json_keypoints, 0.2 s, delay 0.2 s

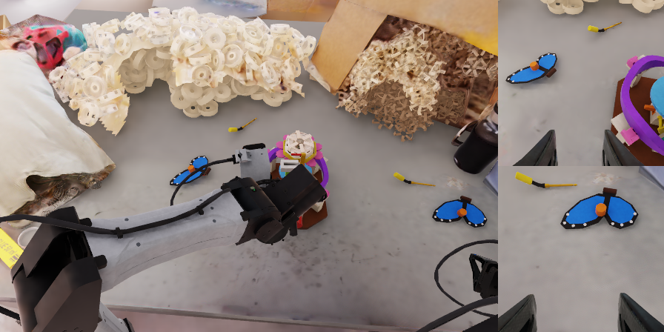R 263 -451 109, 83 2 -55, -1 -100 -5, 55. L 331 46 190, 78 31 -54, 36 -93 -3, 33. Camera -66 -12 752, 62 8 -78, 13 -99 0
{"right": {"points": [163.5, -453.8, 175.6, 263.7, -413.4, 111.2, 263.3, -488.6, 107.3]}, "left": {"points": [238.0, 8.8, 255.7, 340.9, 21.5, 189.7, 321.9, 71.2, 191.1]}}

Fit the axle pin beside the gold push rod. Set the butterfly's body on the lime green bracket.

{"right": {"points": [136.9, -465.0, 169.2, 240.1, -443.1, 100.5, 226.4, -518.1, 98.3]}, "left": {"points": [242.3, 54.1, 252.2, 344.4, 79.1, 188.5, 318.9, 126.4, 188.8]}}
